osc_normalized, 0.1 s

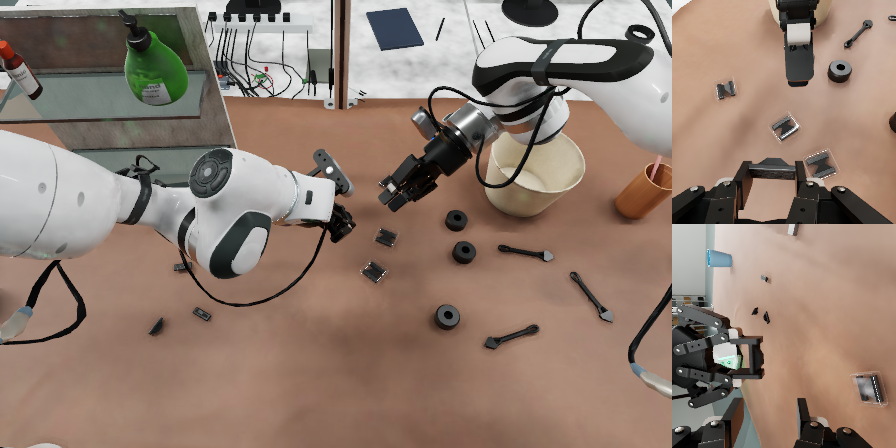R 489 -97 204, -45 73 -52, 25 -45 -86, 48. L 466 -10 181, 32 -52 -79, -86 -50 -3, 40. Camera 14 2 887, 53 0 -85, 2 -100 1

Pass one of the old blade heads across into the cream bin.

[-0.003, 0.005, -0.003, 0.000, 0.000, 0.000, -0.07, 0.004, -0.009, 0.001, -0.005, 0.002, -0.005, 1.00]
